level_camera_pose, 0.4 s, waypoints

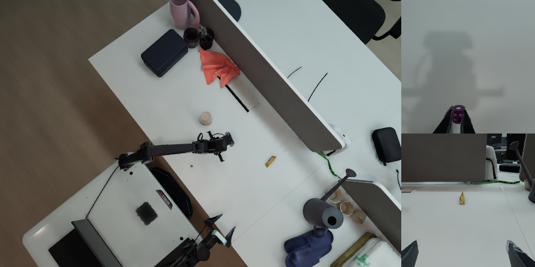R 135 1227 -267, 71 4 70, 70 4 -71, 88. L 110 1270 124, 44 88 16, 39 -3 -92, 11. Camera 1383, 0 99 15, 100 0 0
R534807183571504570570504429088 L527817281544588516539497408011

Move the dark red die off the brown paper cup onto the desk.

L541826257558581495492500400004
